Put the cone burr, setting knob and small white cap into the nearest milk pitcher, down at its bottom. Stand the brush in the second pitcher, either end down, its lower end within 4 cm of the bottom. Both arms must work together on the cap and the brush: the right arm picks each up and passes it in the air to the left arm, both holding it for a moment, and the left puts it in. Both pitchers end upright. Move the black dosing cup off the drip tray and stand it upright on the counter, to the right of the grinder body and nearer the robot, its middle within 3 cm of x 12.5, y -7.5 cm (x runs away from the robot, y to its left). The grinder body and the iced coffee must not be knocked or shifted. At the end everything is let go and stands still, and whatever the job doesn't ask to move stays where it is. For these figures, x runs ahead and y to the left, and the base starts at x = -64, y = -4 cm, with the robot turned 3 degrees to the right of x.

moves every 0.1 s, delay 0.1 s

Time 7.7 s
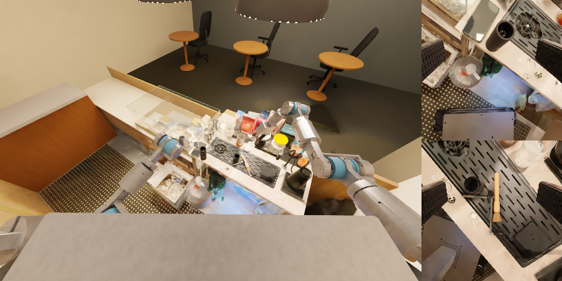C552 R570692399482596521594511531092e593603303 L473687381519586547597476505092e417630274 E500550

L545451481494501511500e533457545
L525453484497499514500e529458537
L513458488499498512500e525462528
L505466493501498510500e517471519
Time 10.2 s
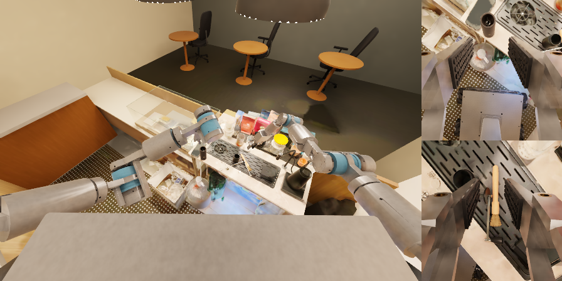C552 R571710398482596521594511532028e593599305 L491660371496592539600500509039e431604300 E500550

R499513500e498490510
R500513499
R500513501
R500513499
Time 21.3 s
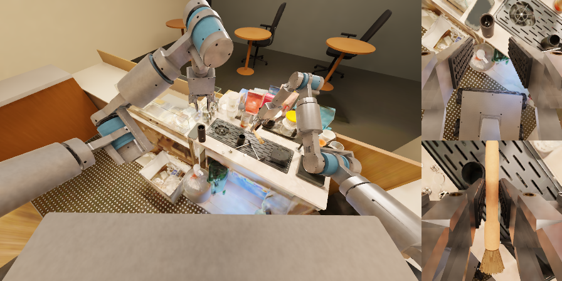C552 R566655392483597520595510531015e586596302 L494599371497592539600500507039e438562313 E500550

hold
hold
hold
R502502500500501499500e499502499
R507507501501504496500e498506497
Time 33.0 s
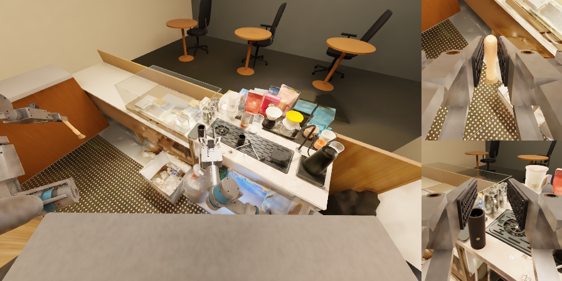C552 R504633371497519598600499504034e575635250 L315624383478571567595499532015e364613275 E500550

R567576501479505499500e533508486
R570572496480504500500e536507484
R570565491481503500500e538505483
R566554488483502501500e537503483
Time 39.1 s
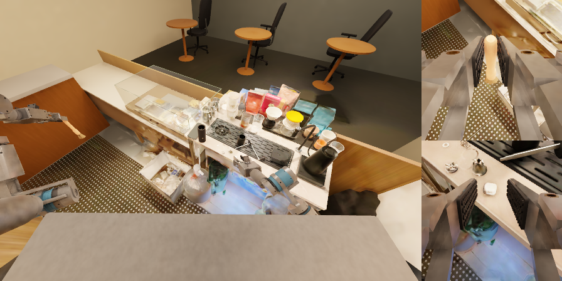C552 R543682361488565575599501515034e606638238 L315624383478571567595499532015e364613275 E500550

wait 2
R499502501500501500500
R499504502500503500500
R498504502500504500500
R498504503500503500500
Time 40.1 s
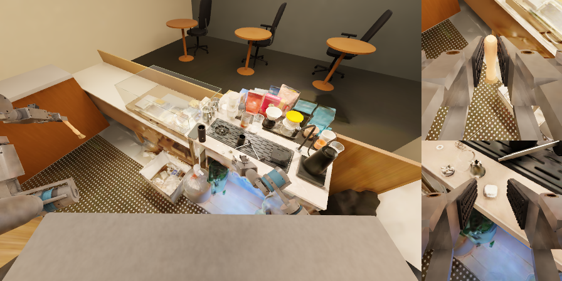C552 R542684363494564576600500508034e600639238 L315624383478571567595499532015e364613275 E500550

R499503501500503500500
R499503502500503500500
R499503502
R498502502500502500500
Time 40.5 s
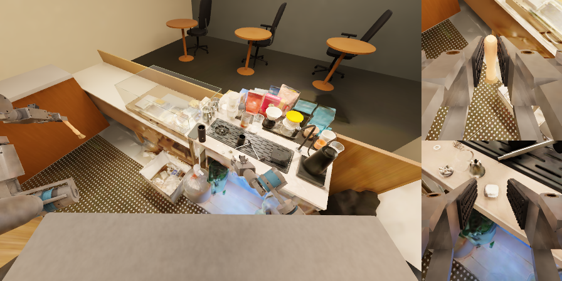C552 R542686364497564577600500504034e597639238 L315624383478571567595499532015e364613275 E500550

R499503502500503500500
R498503501500503500500
R498503501500503500500
R499502501
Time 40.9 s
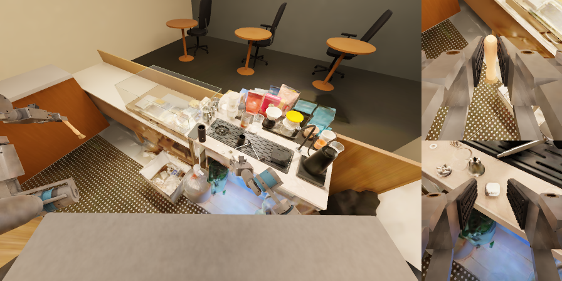C552 R541687365500564577600500500034e594639238 L315624383478571567595499532015e364613275 E500550

hold
hold
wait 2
R501505504500501500495
R501510507500502500495
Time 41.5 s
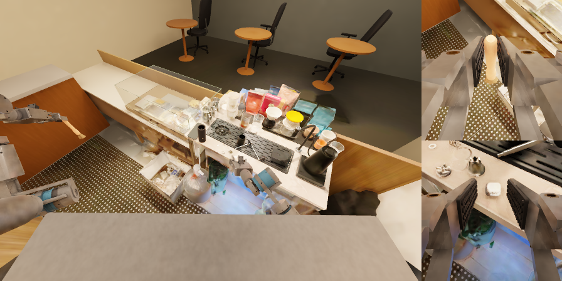C552 R541688365501564577600500499034e593639238 L315624383478571567595499532015e364613275 E500550

R500506505
R500502502500501500480
R500501500500500500481
R500500500500500500490
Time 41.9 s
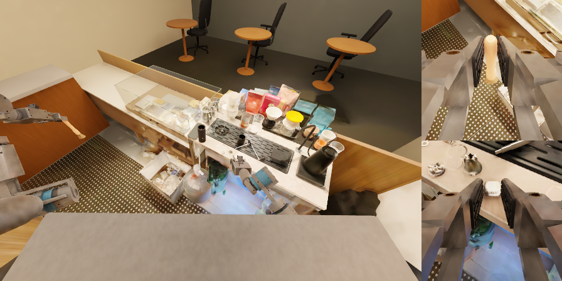C552 R541690367502564577600500497018e591639239 L315624383478571567595499532015e364613275 E500550

R500500500500500500493
R500500500500500500493
R501501500500500500493
R500484500
R500468500
R500456500
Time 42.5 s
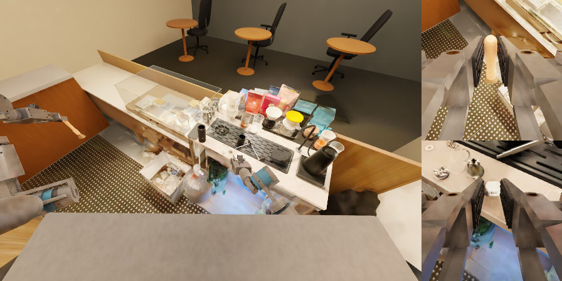C552 R541686366502564576600500498018e591639240 L315624383478571567595499532015e364613275 E500550

R500449500
R500455501
R500462500
R500480500
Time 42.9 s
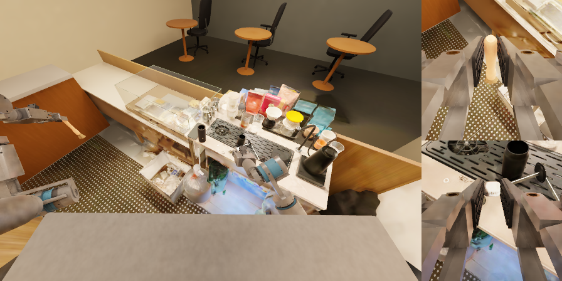C552 R541666366502564577600500498018e589638244 L315624383478571567595499532015e364613275 E500550

R499496500
hold
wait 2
R497498503501500500490e498500501
R489495509505501500490e495500501
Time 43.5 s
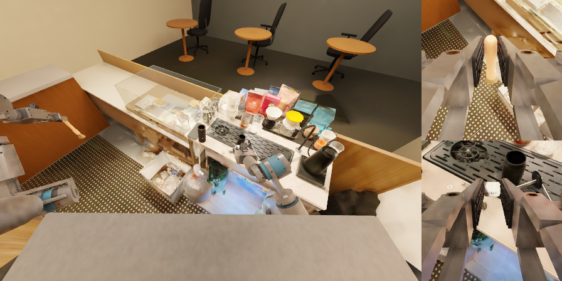C552 R541662367502564577600500497018e587637246 L315624383478571567595499532015e364613275 E500550

R478489516511501501490e492500500
R463481520516499501490e489500499
R448474519519496502490e486499499
R431468513522491503490e484499499
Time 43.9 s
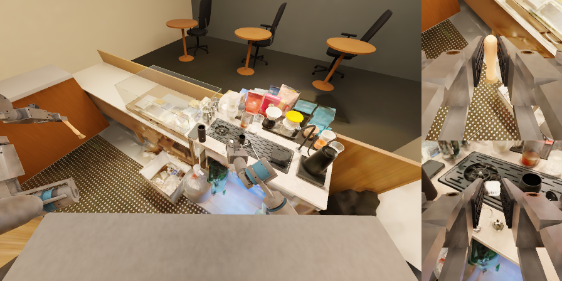C552 R526655375500545589600504498018e582637246 L315624383478571567595499532015e364613275 E500550

R416464503523487503490e484498499
R405464490522482503490e483498500
R398467476521479502490e485498500
R402475465517478502490e486498500
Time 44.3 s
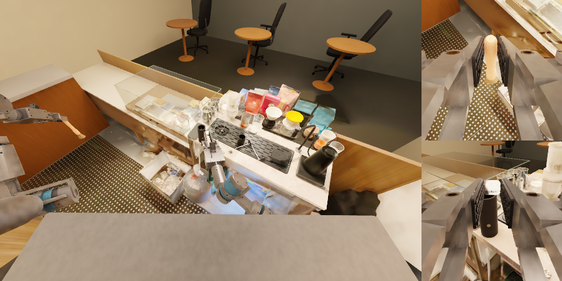C552 R492642374479517596598506520018e577636245 L315624383478571567595499532015e364613275 E500550

R415483461513479500490e489498499
R435491465509483500490e492498500
R462496477505490500490e496499500
R487499491502496499490e499500500
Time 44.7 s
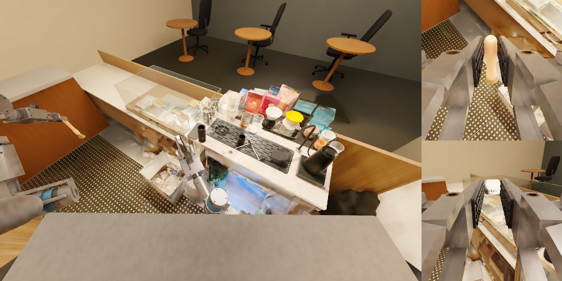C552 R460636360454501589589501546018e572635246 L315624383478571567595499532015e364613275 E500550

R498499499
hold
hold
hold
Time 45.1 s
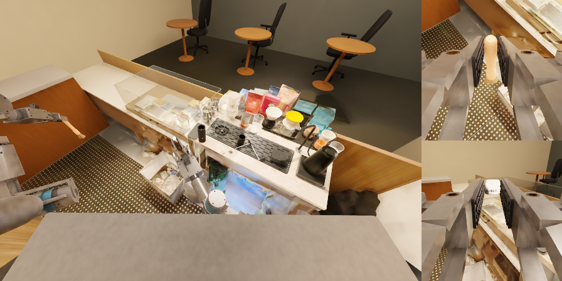C552 R458635359452500588588500548018e572635245 L315624383478571567595499532015e365613276 E500550

B501499495
B502497489
B503496484
B504494482
B504493480
B504493479
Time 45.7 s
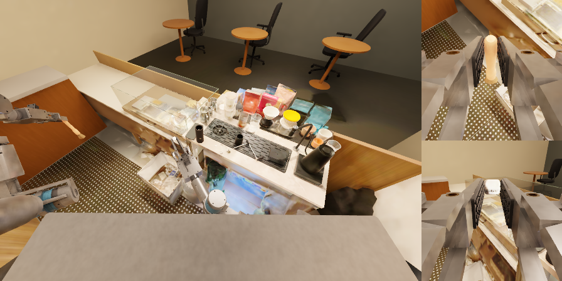C551 R459638361451500587587500549018e574638249 L316627385477571566594499533015e366616277 E500550

B504493479
B504493479
B504493479
B504493479
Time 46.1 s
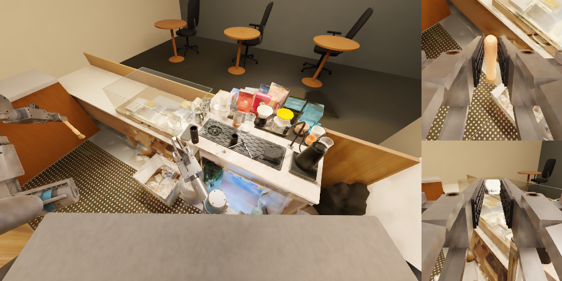C551 R457637361451500587587500549018e572637249 L314626385477571566594499533015e364615277 E500550

B504493479
B504493479
B504493479
B505493478
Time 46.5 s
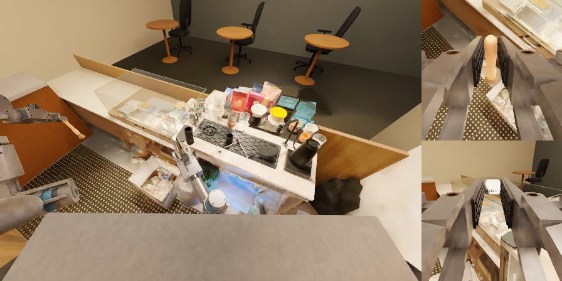C551 R457637361451500587587500549018e572637249 L314626385477571566594499533015e364615277 E500550

B505493478
B505493479
B504493479
B504493479
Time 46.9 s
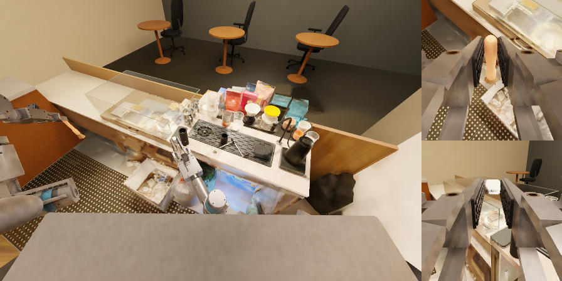C552 R461643362451500587587500549018e576643250 L318632386477571566594499533015e368620278 E500550

B504493479
B504493479
B504493479
B504493479
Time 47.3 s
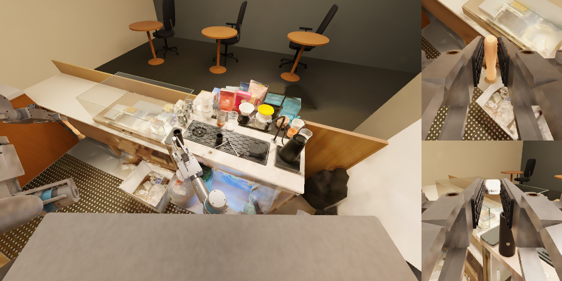C552 R460639363451500587587500549018e574639251 L318628388477571567594499533015e367617280 E500550

B504493479
B504493479
B505493479
B505493478
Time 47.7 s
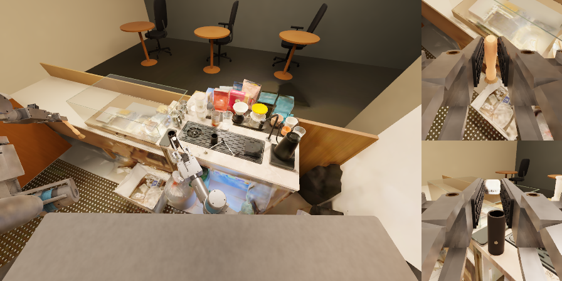C552 R455635360450500587587500550018e571636249 L312624383477571566594499534015e363613275 E500550

B505493478
B504493478
B504493479
B504493479
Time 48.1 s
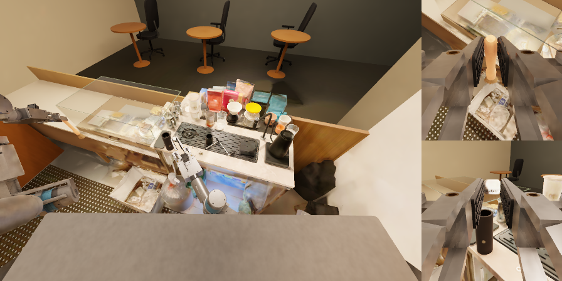C552 R456637361451500587587500549018e571637249 L314626385477571566594499533015e364615277 E500550

B504493479
B504493479
B505493479
B505493479
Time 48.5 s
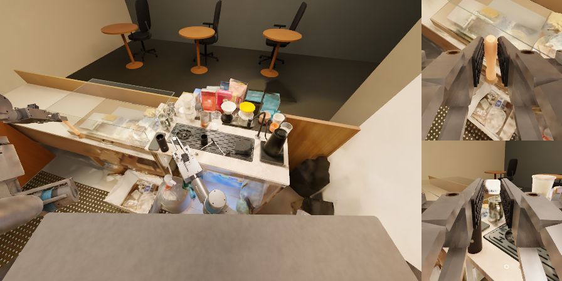C551 R453637361451500587587500549018e569637249 L311626385477571566594499533015e361615277 E500550

B505493479
B504493479
B504493479
B504493479
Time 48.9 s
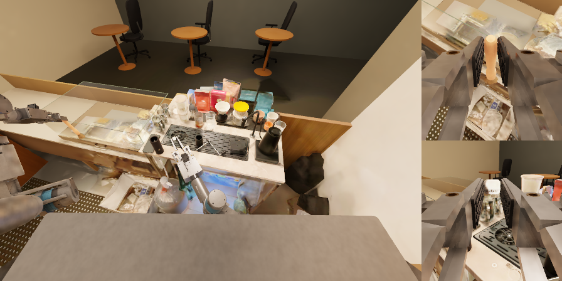C551 R456637361451500587587500549018e571637249 L313626385477571566594499533015e364615277 E500550

B504494479
B505494478
B505494478
B505493479
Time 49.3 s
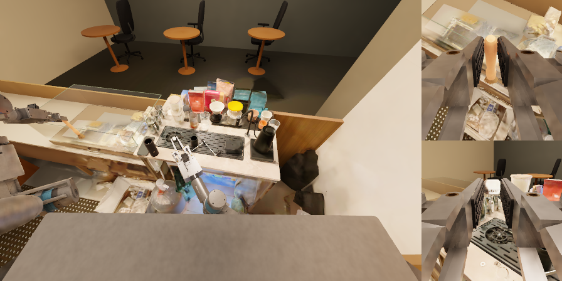C551 R459635365452500587587500548018e573635252 L316623390478571567595499533015e366612281 E500550

B504493479
B504493479
B504493479
B505493479
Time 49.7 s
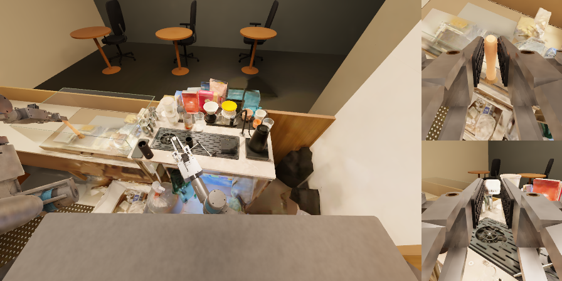C552 R456637364451500587587500549018e572637252 L314626387477571566594499534015e364615279 E500550

B505493479
B505493479
B504494478
B504494478
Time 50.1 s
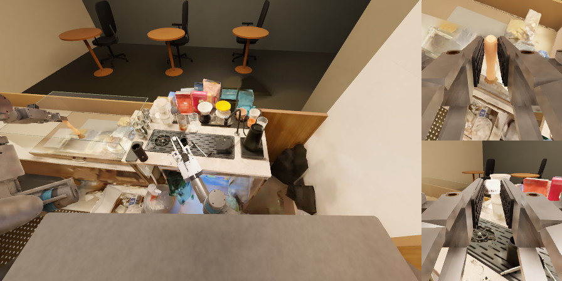C551 R454643363452500588588500548018e567643249 L312632389478571567595499532015e360621281 E500550

B504494479
B505493479
B505493479
B505493479
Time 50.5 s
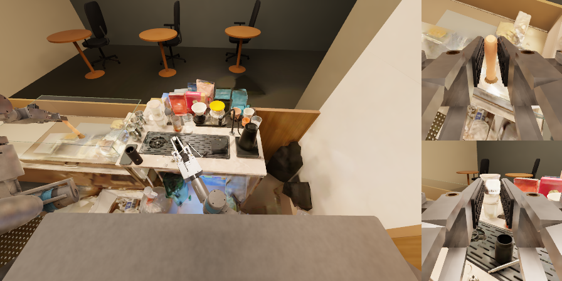C552 R455635362452500588588500548018e569635249 L313624387478571567595499532015e362613279 E500550

B504493479
B504494479
B504494479
B504494479
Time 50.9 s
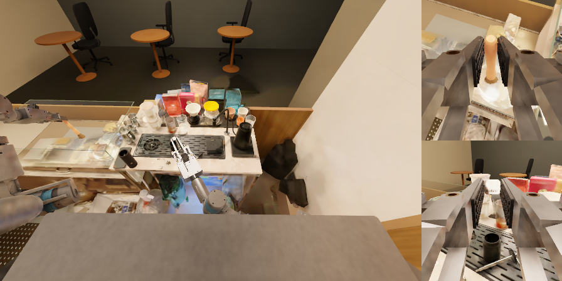C551 R456637363450500587587500550018e572637252 L313626386477571566594499534015e364615278 E500550

B505493479
B505493478
B505493479
B504493479
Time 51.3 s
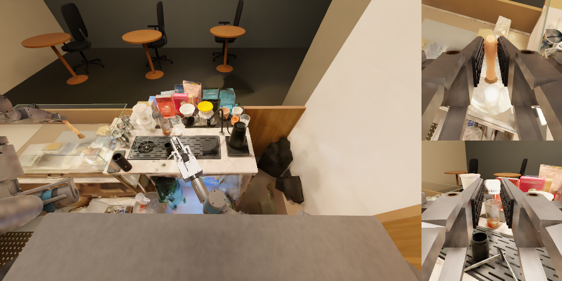C552 R455640361451500587587500549018e570640249 L313629385477571566594499533015e363617277 E500550

B504494479
B504494479
B504494479
B504493478
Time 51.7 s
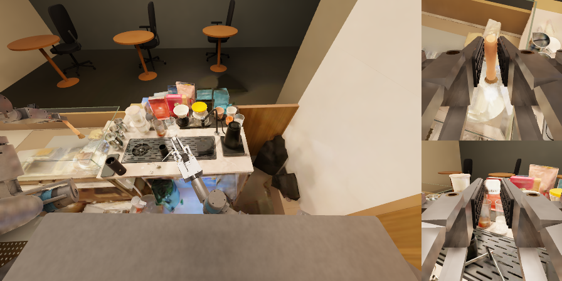C551 R458638363451500587587500549018e572638250 L316627387477571567594499533015e365616279 E500550

B504493478
B504493479
B504493479
B504493479
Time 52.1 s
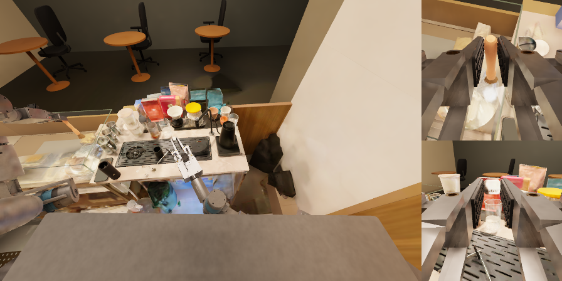C553 R459645355452500587587500548018e573645242 L317634380478571567595499533015e366623272 E500550

B504493479
B503493479
B503493479
B503493479
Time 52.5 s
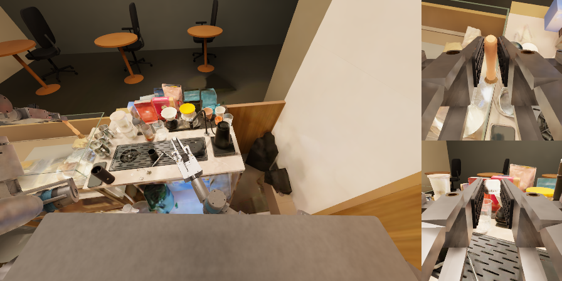C552 R456641359451500587587500549018e571641247 L313630383477571566594499533015e363619275 E500550

B503492479
B503492479
B503492479
B502494484
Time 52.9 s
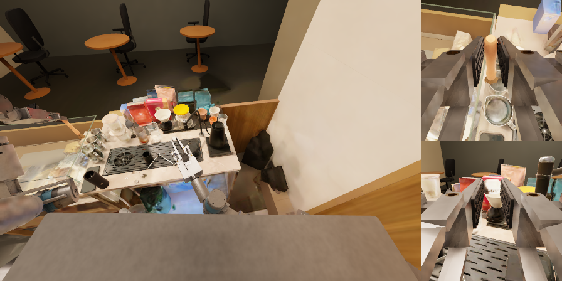C552 R453637362451500587587500549018e568637250 L311626385477571566594499533015e361615277 E500550

B501496490
B500497494
hold
hold
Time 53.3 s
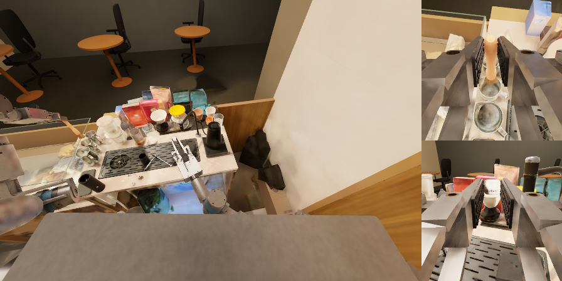C552 R453637361450500587587500550018e568637250 L310626384477571566594499534015e361615277 E500550

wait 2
L500506499501499501490
L500511497
L501514496
L500513496
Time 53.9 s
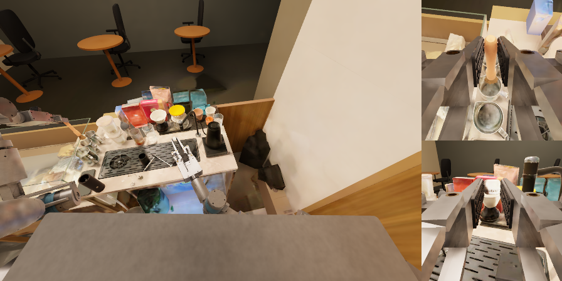C552 R453637361450500587587500550018e568637250 L310629384476570567594500534015e362617275 E500550

L500514498
L500514500
L500514501499500500490
L499514501498500499490
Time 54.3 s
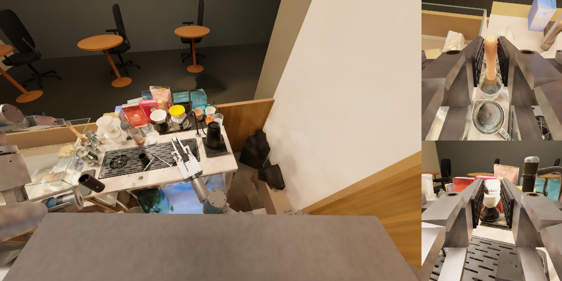C552 R453637361450500587587500550018e568637250 L310634383475570567594500534015e364620272 E500550

L499514501
L500514501
L500512500499500500490
L499512501498500500490
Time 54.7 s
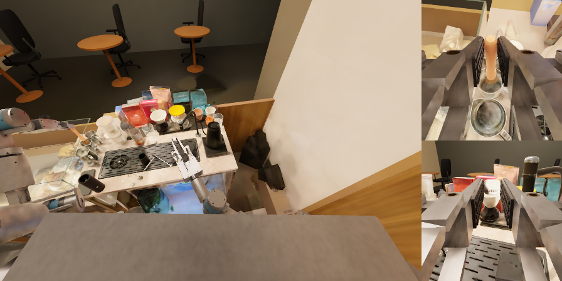C552 R453637361450500587587500550018e568637250 L310640384476572566594500534015e364620271 E500550

L499513502497500499490
L499514502
L499508502
L500508502497500499490
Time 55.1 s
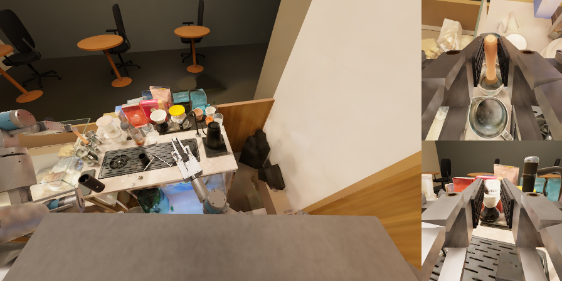C552 R453637361450500587587500550018e568637250 L309645384477574563594500534015e365620272 E500550

L500511502496500499490
L500507502
L499506502498500499490
L499509502497500498490
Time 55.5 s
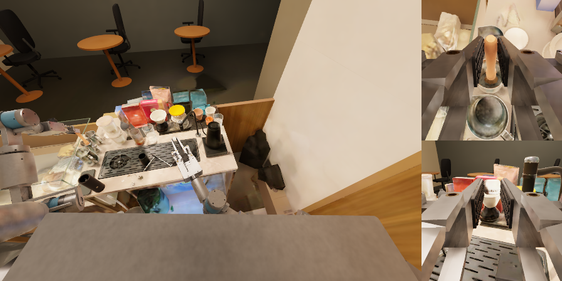C552 R453637361450500587587500550018e568637250 L309649385478577560594500534015e364619273 E500550

L500509502497500499490
L500507502497500499490
L499507502
L499506502498500499490
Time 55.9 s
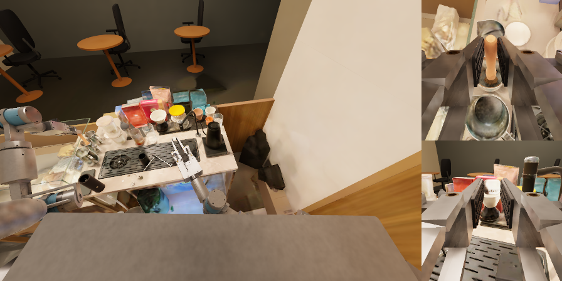C552 R453637361450500587587500550018e568637250 L309653386479580557594500534015e363617276 E500550

L500506501
L500505501498500500490
L500505501
L499505502498500499490
